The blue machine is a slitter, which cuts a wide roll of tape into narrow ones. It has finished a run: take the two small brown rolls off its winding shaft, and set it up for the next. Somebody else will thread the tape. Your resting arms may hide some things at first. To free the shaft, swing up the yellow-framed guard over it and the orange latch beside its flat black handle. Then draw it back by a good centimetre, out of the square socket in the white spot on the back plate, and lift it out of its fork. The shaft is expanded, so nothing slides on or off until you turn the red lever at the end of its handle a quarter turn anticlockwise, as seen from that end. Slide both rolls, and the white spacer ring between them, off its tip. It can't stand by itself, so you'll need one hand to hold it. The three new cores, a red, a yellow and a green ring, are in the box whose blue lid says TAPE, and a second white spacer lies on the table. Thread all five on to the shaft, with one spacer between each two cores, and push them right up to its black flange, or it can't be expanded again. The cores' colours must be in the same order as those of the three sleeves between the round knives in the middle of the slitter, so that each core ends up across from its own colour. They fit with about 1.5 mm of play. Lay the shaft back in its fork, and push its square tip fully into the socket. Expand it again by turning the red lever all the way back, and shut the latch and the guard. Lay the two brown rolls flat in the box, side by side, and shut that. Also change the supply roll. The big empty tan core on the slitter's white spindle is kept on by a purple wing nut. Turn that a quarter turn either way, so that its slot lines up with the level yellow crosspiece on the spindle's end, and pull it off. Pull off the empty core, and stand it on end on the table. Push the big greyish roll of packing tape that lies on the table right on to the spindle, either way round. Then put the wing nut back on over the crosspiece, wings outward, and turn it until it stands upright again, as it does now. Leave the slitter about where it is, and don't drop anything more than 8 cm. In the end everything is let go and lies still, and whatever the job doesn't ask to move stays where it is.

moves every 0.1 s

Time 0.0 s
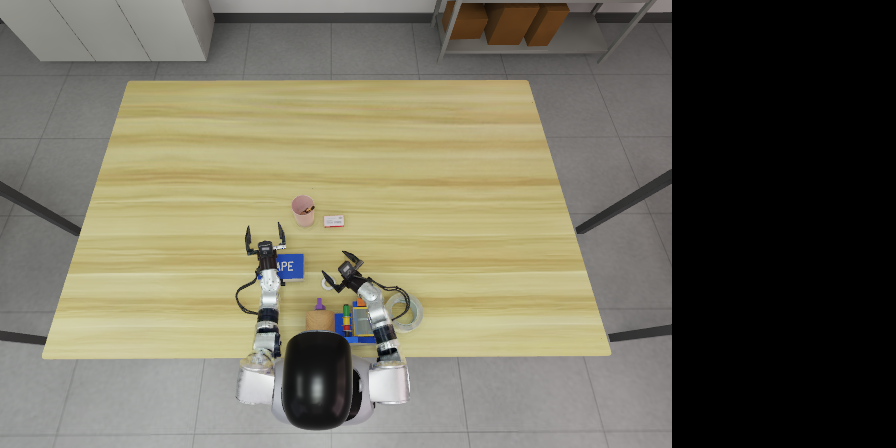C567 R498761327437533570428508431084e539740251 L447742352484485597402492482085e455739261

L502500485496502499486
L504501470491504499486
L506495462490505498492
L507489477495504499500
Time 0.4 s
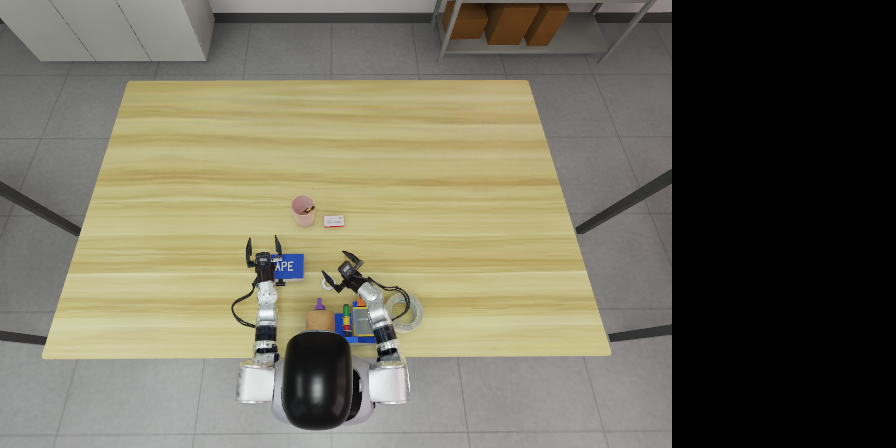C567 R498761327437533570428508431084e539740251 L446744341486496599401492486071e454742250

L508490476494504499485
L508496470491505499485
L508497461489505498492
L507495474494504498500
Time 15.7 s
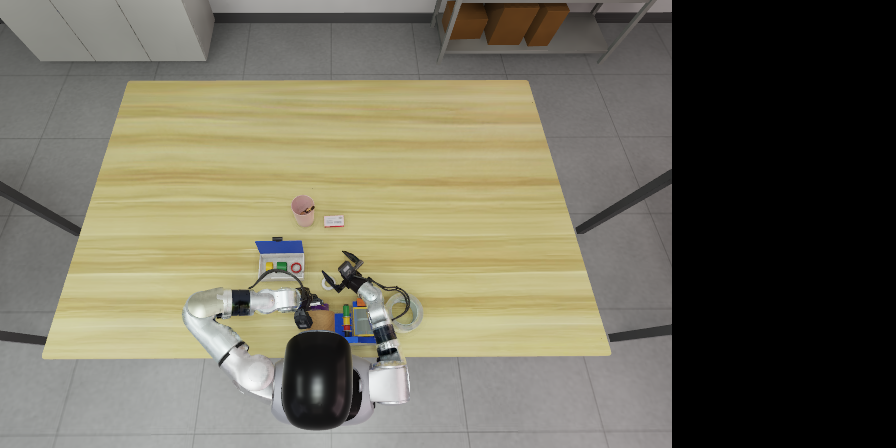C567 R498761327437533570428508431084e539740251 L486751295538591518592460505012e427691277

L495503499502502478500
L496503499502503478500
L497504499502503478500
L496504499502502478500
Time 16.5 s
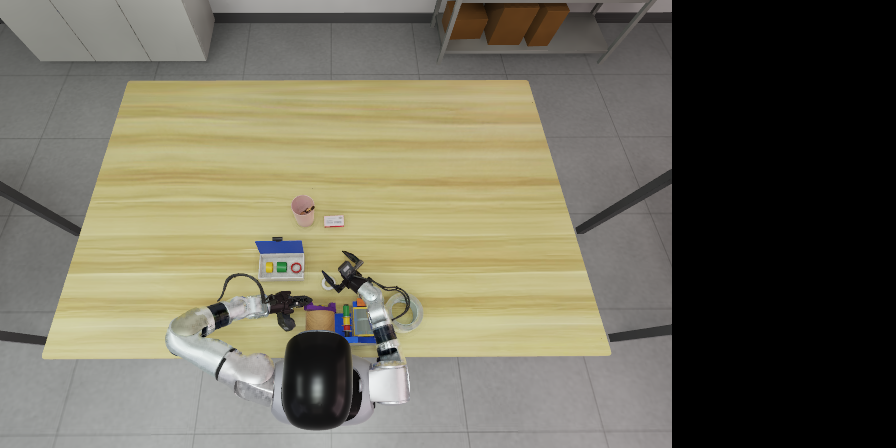C567 R498761327437533570428508431084e539740251 L483754295581556520556417503012e419697266

L497505500502501477500
L497506500502501477500
L497506499502501477500
L497506499502501477500
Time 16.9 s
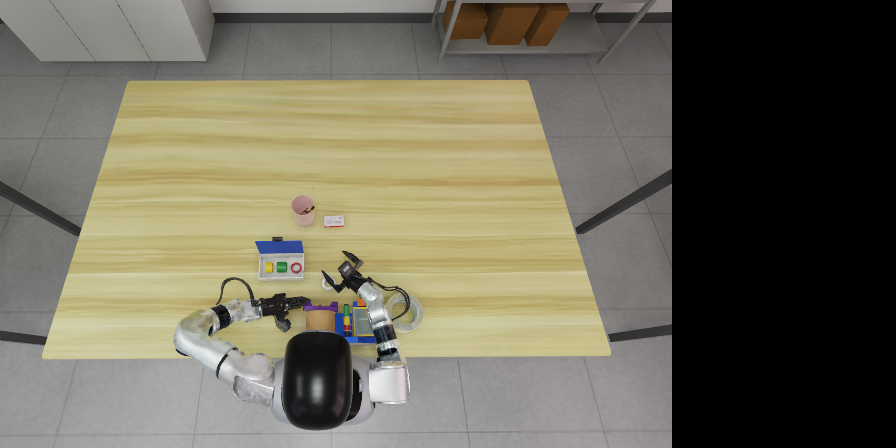C567 R498761327437533570428508431084e539740251 L482756295593530521530405501012e421705267

L497506499501501478500
L498506499501501478500
L498507499501500478500e517535500
L498505498501500486500e511524498
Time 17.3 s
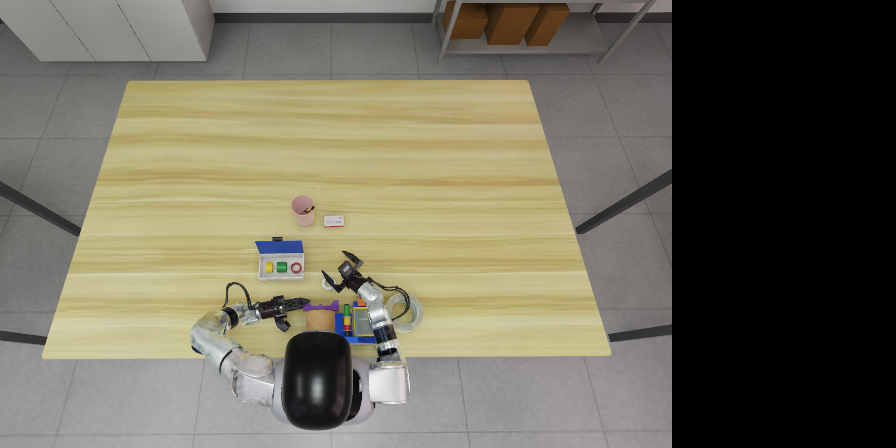C567 R498761327437533570428508431084e539740251 L482758295598504521504400499012e426715269

L498502498500501494500
L499500498
L499501498
L499501498
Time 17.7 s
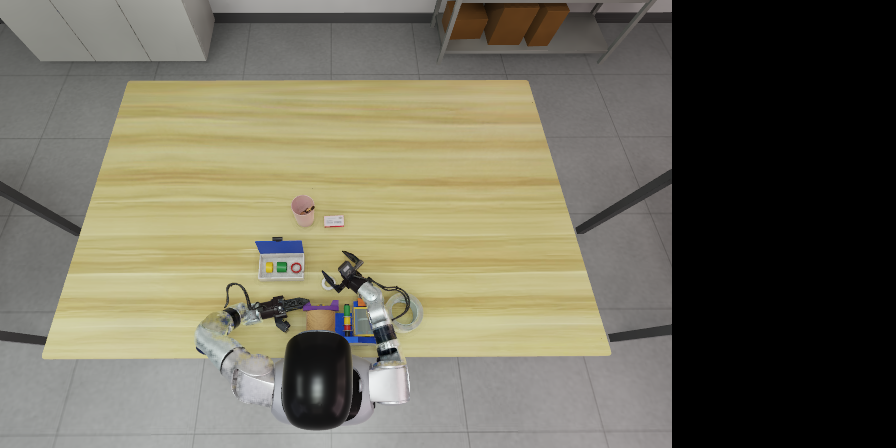C567 R498761327437533570428508431084e539740251 L482758295598500521501400499012e427717268

L500501498
L500501498
L499501498
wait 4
L500501504
L501500509
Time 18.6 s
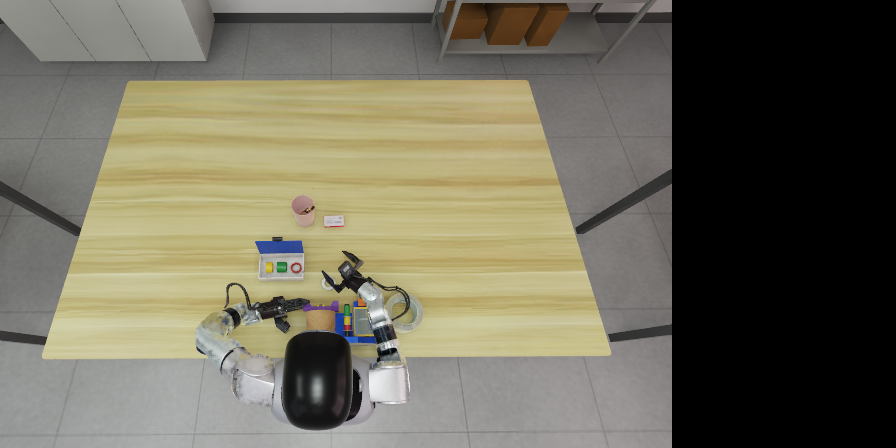C567 R498761327437533570428508431084e539740251 L482759295598500520500400499012e427718269

L500501511
L500500511
L500500511
L500499511
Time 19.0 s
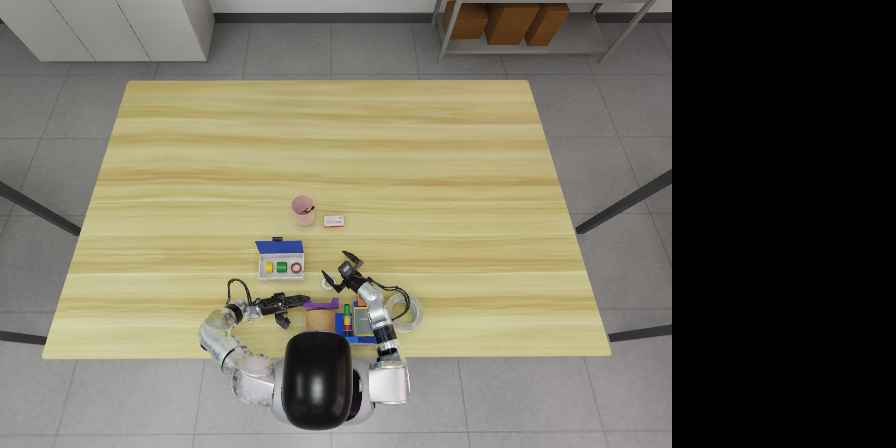C567 R498761327437533570428508431084e539740251 L482759298598500519500400500012e429718270

L500499511
L500499511
L500499508
L500499506
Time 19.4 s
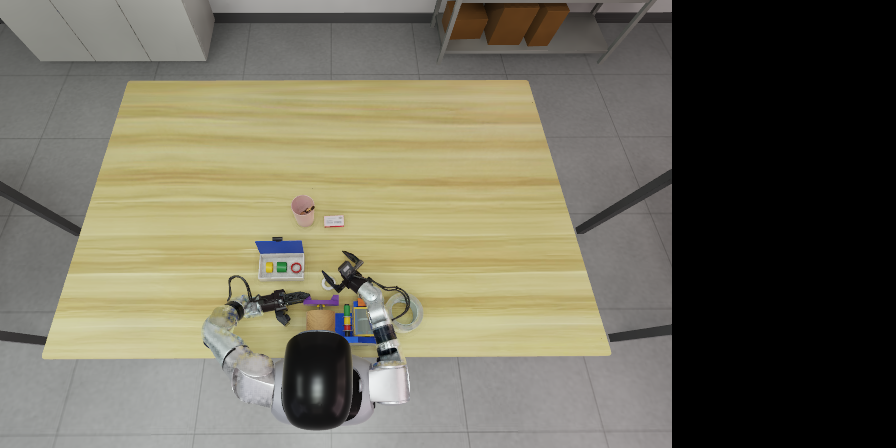C567 R498761327437533570428508431084e539740251 L482759300598501519501400500012e430719271

L500499504
L500499504
L500498504
L501498504
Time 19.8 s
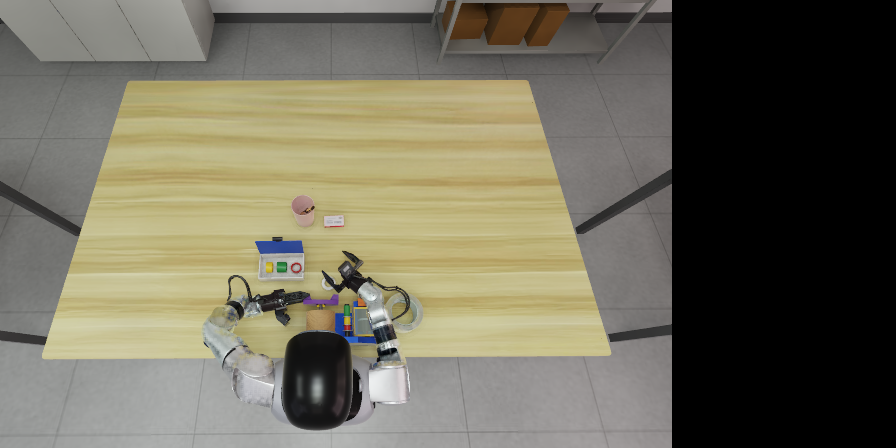C567 R498761327437533570428508431084e539740251 L482759300598501519501400500012e430719272

L501498503
L500499502
hold
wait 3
R500494498502494495500 L486497499500499508500
